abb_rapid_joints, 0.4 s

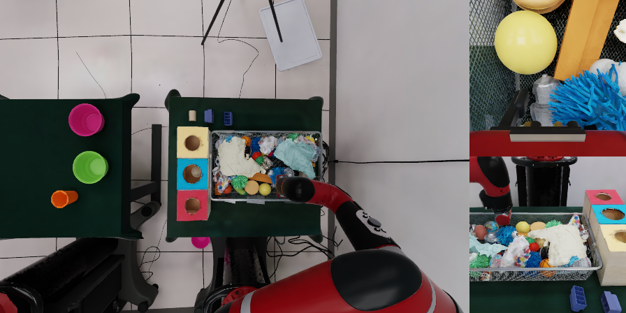R joints -48 -27 16 101 -29 28 -3, 494 -165 36, -7 11 -99, 100 0 -7, 42. Camera 628 50 1036, 1 -2 -100, -2 -100 2
MoveAbsJ [-47.9,-26.6,16.1,100.5,-28.5,28.2,-2.8], vmax, fine, tool0;
g_MoveTo 42.0;

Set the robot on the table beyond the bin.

MoveAbsJ [-47.6,-25.1,15.7,99.5,-29.0,27.7,-2.5], vmax, fine, tool0;
g_MoveTo 37.5;
